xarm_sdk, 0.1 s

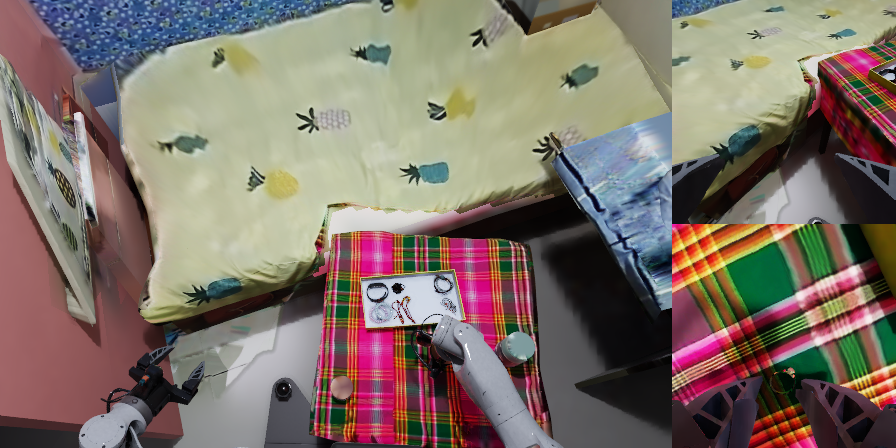R 319 -217 23, 0 -1 -100, 89 -45 0, 30. L 255 416 251, 75 -29 -59, -38 -93 -2, 79. Camera 74 46 1357, 44 3 -90, 4 -100 -1
right.set_servo_cartesian([319.0, -216.6, 22.9, 179.8, 0.2, 63.2])
right.set_gripper_position(328)
left.set_servo_cartesian([255.1, 416.4, 250.5, -177.7, -54.0, -24.1])
left.set_gripper_position(850)

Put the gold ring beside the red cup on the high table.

right.set_servo_cartesian([320.0, -216.8, 18.7, 179.7, 0.2, 63.4])
right.set_gripper_position(338)
